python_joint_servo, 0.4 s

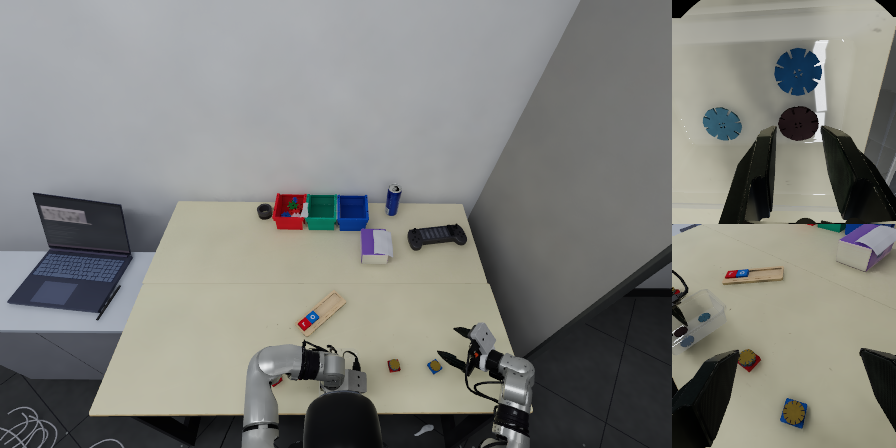R joints -11 -63 -23 17 32 27 78, 289 -289 157, 60 68 -41, 71 -69 -11, 84. L joints -97 23 -94 -6 -84 71 1, 219 18 19, 4 -1 -100, -100 7 -4, 31. Camera -48 17 1029, 65 -2 -76, -3 -100 0
right.servo_j([-0.199, -1.093, -0.407, 0.294, 0.553, 0.472, 1.365])
right.gripper.move(0.084)
left.servo_j([-1.689, 0.395, -1.639, -0.110, -1.460, 1.237, 0.014])
left.gripper.move(0.031)

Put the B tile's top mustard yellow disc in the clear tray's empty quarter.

left.servo_j([-1.734, 0.416, -1.615, -0.133, -1.503, 1.260, 0.009])
left.gripper.move(0.042)
